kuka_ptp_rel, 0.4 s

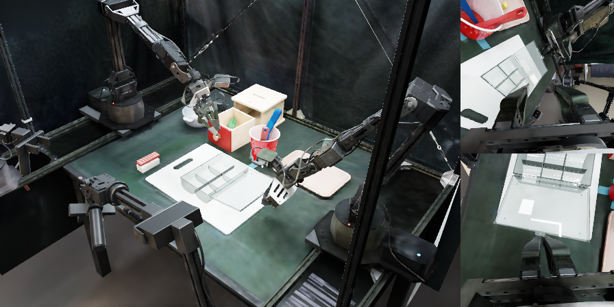R joints 13 -24 74 0 1 0, -59 -221 44, -15 57 -80, 97 23 -2, 0. L joints -3 -2 26 -17 15 -51, -34 -18 189, -10 -77 -62, -41 -54 74, 47. Camera -838 -773 891, 61 54 -58, 66 -75 0

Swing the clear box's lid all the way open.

R: PTP_REL {A1 0.48, A2 -0.15, A3 1.90, A4 3.11, A5 -0.84, A6 -3.01}
L: PTP_REL {A1 3.40, A2 -4.02, A3 2.11, A4 -1.06, A5 8.44, A6 9.85}
L: GRIP(45.9)
